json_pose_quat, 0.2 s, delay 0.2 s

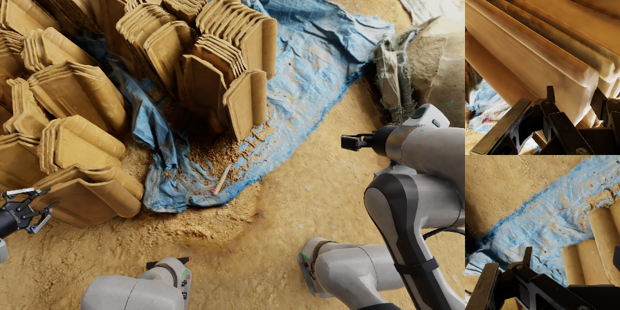R 352 -360 401, 48 -1 -88, -1 100 -1, 87. L 312 579 294, 56 -37 -74, 83 27 50, 44. Camera 148 30 1015, 30 -4 -95, -13 -99 0
{"right": {"position": [0.352, -0.360, 0.401], "rotation": [0.248, -0.009, 0.969, -0.005], "gripper": 0.087}, "left": {"position": [0.312, 0.579, 0.294], "rotation": [0.358, 0.604, 0.711, 0.047], "gripper": 0.044}}

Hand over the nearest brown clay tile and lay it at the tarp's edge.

{"left": {"position": [0.251, 0.566, 0.293], "rotation": [0.400, 0.599, 0.687, 0.092]}}
